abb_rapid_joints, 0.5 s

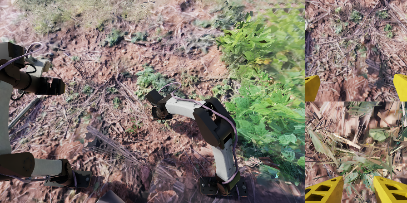R joints 43 121 81 -34 12 35, 346 -66 42, 33 3 -94, 11 -99 1, 38. L joints 12 78 99 -84 5 10, 278 392 346, 47 1 -88, 2 -100 -1, 94. Camera -122 -43 880, 56 3 -83, 5 -100 0
T_ROB_R: MoveAbsJ [43.3,120.6,80.6,-34.5,12.0,35.4], vmax, fine, tool0;
T_ROB_R: g_MoveTo 37.6;
T_ROB_L: MoveAbsJ [12.4,78.1,99.4,-83.8,4.9,10.1], vmax, fine, tool0;
T_ROB_L: g_MoveTo 94.4;

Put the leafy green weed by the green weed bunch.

T_ROB_R: MoveAbsJ [42.9,122.3,78.0,-31.1,12.3,36.6], vmax, fine, tool0;
T_ROB_R: g_MoveTo 38.5;
